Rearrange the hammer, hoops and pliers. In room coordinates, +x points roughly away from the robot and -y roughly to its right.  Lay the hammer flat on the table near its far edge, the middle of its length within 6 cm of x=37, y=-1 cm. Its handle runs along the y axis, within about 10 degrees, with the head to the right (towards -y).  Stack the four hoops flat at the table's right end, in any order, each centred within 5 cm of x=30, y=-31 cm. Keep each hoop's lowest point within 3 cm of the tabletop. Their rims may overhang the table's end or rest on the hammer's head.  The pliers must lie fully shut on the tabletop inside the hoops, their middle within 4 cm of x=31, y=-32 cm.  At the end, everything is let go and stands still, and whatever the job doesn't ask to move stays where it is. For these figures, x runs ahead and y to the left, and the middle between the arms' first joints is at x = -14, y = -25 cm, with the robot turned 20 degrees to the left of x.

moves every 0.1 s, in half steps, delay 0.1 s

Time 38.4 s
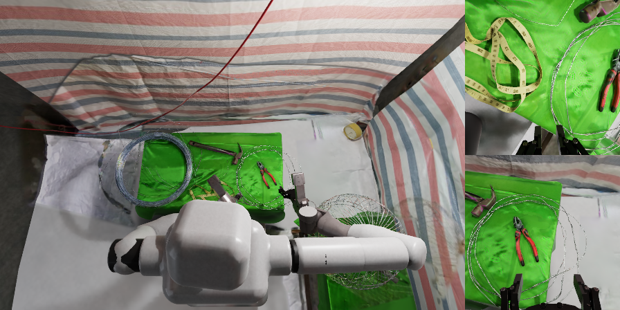C572 R564806312491576564599500514070e617698242 L503830302516594530575469558020e420760256

hold
hold
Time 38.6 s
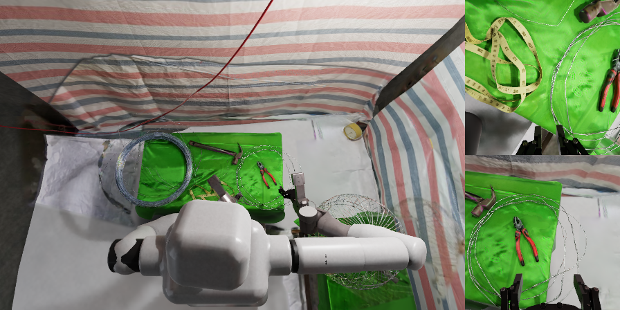C572 R564806312491576564599500514070e617698242 L503830302516594530575469558020e420760256

done
